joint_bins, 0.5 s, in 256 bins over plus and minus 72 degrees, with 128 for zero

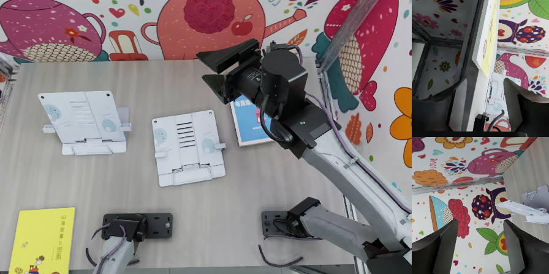R joints 32 68 58 -5 -4 89, 319 24 332, 78 58 -24, -19 -15 -97, 60. L joints 175 136 64 -77 66 61, -174 388 21, 43 87 -21, 9 19 98, 50. Camera -23 28 810, 35 0 -94, -2 -100 -1

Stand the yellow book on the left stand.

128 128 128 127 127 128 175 128 128 128 128 128 128 146
